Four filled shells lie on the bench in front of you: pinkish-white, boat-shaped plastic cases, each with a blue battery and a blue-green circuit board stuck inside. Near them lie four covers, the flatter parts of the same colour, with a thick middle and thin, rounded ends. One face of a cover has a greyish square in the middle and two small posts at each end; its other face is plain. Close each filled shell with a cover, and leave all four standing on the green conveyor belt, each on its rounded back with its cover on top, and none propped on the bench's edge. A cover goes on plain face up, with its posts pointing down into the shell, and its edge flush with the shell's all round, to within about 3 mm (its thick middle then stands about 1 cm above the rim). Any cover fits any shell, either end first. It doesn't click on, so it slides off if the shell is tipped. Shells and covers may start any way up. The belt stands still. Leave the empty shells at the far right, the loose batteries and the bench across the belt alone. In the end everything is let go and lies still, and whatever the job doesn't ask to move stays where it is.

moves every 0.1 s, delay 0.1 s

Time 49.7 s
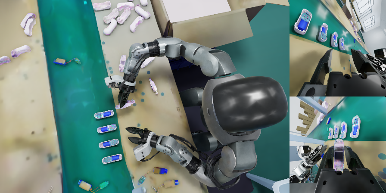C578 R476696281469549419473578557025e528667333 L483700255410536527489424564049e562689216

R502486479482495497490 L511486507520498512500e525509514
R503487479482495497490 L512486507520498512500
R502487480482495498490 L512486507519499512500
R502486480482495498490 L512487506518499511500
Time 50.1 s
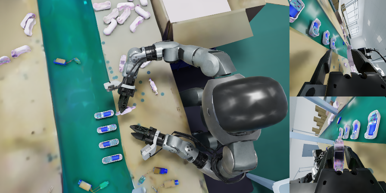C578 R477693274475532408474589538025e526668330 L487696258406516531499410543049e570691221

R502486481482495497490 L513489507519499511500
R502487482483495497490 L513492508519499509500
R502489484485496498490 L512494508517500507500
R502491487488497499490 L511496507514500506500
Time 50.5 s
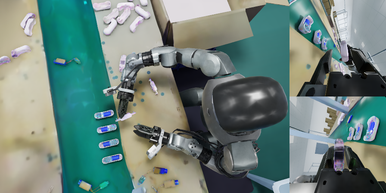C578 R478689267481513403476596517025e523669325 L490691259404496529511404524049e576692225

R501493492492498500490 L508499506509501503500
R500493493493498500490 L507500506507501502500
R500492492493498500490 L507499506507501502500
R501492491493498499490 L508499506509500502500
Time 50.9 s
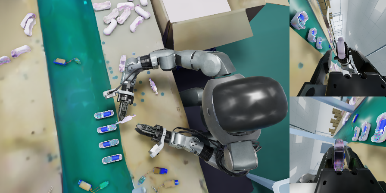C578 R478688264483504401478597507025e522669322 L492690260405487528517403515049e577693227

R501492491493498499490 L508499506509501502500
R501492491493497500490 L508499506509501502500
R501493492494497500490 L508500506507501501500
R501495495496498500490 L506501505505501500500
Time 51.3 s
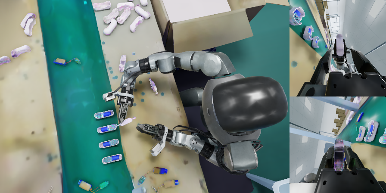C578 R478686262485496401479598500025e521669320 L493689261405481526522403507049e579693229

R501496497 L505502504503501499500
R500495497 L504502504503501499500
R500495497 L504502504
R500495497 L504502504
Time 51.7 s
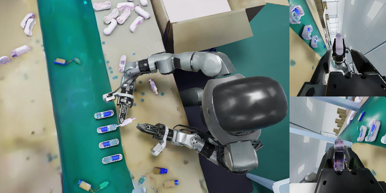C578 R478686262486495401480598498025e520669319 L494689261405479525523403505049e579693229

R500497498 L504502504
R500497499 L503501503
L501500502
hold
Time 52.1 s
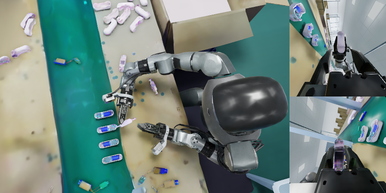C578 R478685261487494401479598497025e520668318 L494689262405480526521402504049e580693230

hold
hold
hold
L490497502
L480495504
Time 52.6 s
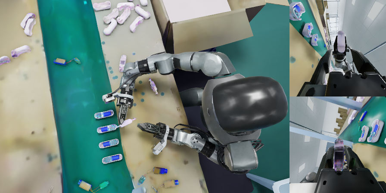C578 R478685261487494401479598496025e520668318 L494689263406480526522402503049e579693230

L477497504
L480500502
L484501501
L487501501
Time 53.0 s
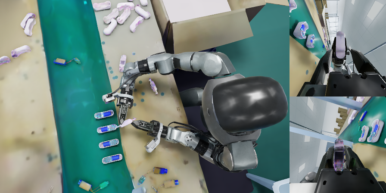C578 R478685261487494401479598496025e520668318 L488687265406479526522403502049e573694232

L491501499499500498488
L495501498499500499488
L497500498499500500460
L497499498500499500462
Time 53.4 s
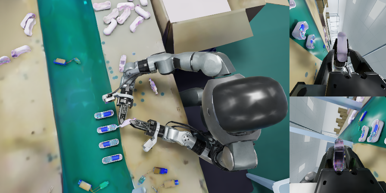C578 R478685261487494401479598496025e520668318 L485687265406481527520402502032e570694232

L498499498500499500476
L498499498500499501476
L498499498499500501476
R500501500501500500516 L498499498
R501501499501500500516
